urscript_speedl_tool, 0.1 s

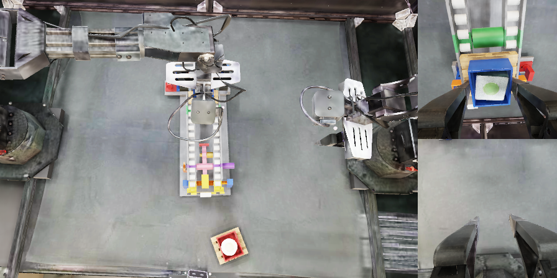R 241 611 201, -41 91 1, 3 0 100, 36. L -5 651 327, -2 99 12, -100 -1 -3, 48. Camera 784, 1 96 29, 100 -1 0

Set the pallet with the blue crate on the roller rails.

speedl(in_tool([0.000, 0.000, 0.000, 0.00, 0.00, 0.00]), a=5) # right
rq_move(131) # right
speedl(in_tool([0.005, -0.011, -0.012, 0.01, -0.05, 0.05]), a=5) # left
rq_move(240) # left
